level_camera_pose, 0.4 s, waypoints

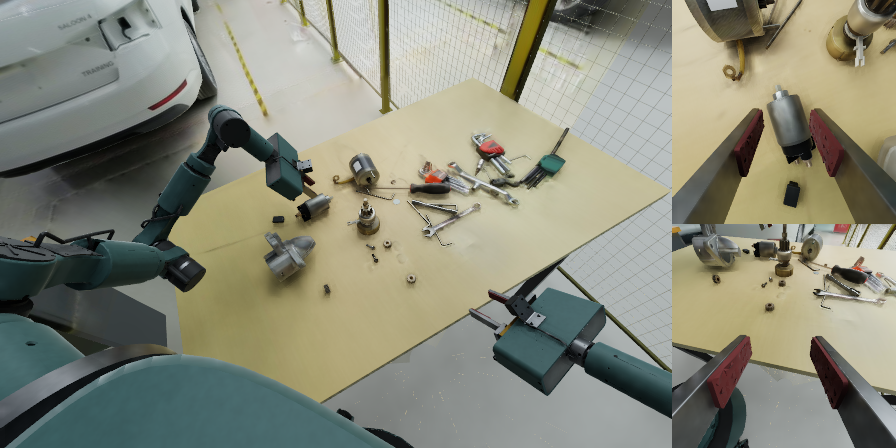R 191 560 189, -52 54 66, 79 0 62, 44. L -156 554 526, 42 90 11, 16 4 -99, 35. Base. Head 29 56. Camera 650, -13 80 58, 99 16 0
R548640297448554566579500562044 L461639381542590511516504401035 B500500500 E500500

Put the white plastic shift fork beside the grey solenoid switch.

R548640297448554566579500562045 L484645362547588509519500402034
